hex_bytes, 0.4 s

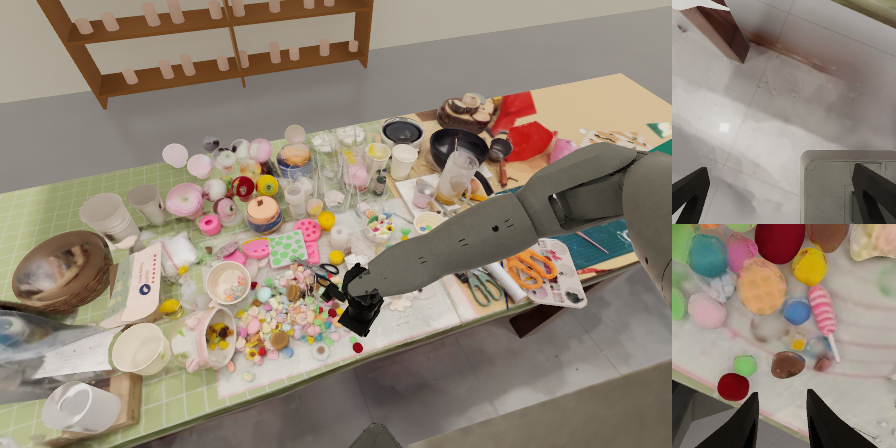R 80 818 293, 6 100 -4, 56 0 83, 29. L -341 840 -101, -28 90 32, 76 0 65, 89. Base. Head -40 54. Camera 861, 2 80 60, 100 -2 0

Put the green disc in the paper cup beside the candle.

89E7567CD813845929AC5800800800800800800031800800800800800
